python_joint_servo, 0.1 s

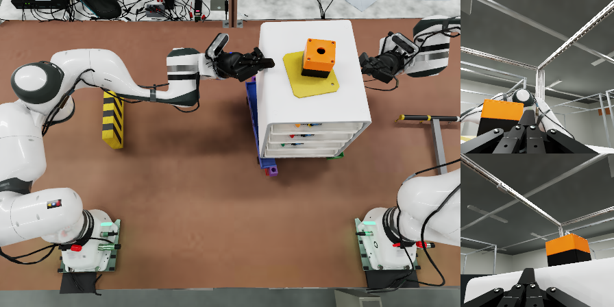R joints -31 35 21 -113 65 51 -134, 415 -374 372, -47 74 49, 83 56 -5, 0. L joints 13 80 -77 -96 -61 121 132, 409 -88 412, -40 -73 55, -87 49 2, 0. Camera -98 20 1039, 36 0 -93, -1 -100 -1
right.servo_j([-0.547, 0.609, 0.371, -1.969, 1.136, 0.882, -2.343])
right.gripper.move(0.000)
left.servo_j([0.235, 1.399, -1.352, -1.670, -1.063, 2.106, 2.308])
left.gripper.move(0.000)

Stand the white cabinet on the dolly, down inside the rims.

right.servo_j([-0.538, 0.608, 0.373, -1.953, 1.153, 0.879, -2.338])
left.servo_j([0.220, 1.391, -1.357, -1.661, -1.069, 2.132, 2.323])
